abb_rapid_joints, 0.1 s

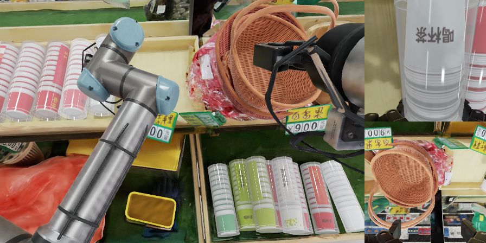R joints 92 -110 63 -101 -92 1, 395 -165 807, 85 0 -53, 0 100 0, 87. L joints 62 -72 61 -92 -53 -22, 721 249 477, 45 44 -78, -8 89 45, 76. Camera 94 21 1046, 59 -3 -81, -6 -100 0
T_ROB_R: MoveAbsJ [92.4,-110.0,62.9,-100.8,-92.1,1.4], vmax, fine, tool0;
T_ROB_R: g_MoveTo 87.5;
T_ROB_L: MoveAbsJ [61.8,-72.2,60.8,-92.4,-53.4,-21.5], vmax, fine, tool0;
T_ROB_L: g_MoveTo 76.3;

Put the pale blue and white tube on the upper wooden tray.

T_ROB_R: g_MoveTo 87.6;
T_ROB_L: MoveAbsJ [61.2,-72.5,64.0,-93.9,-50.8,-22.0], vmax, fine, tool0;
T_ROB_L: g_MoveTo 35.6;
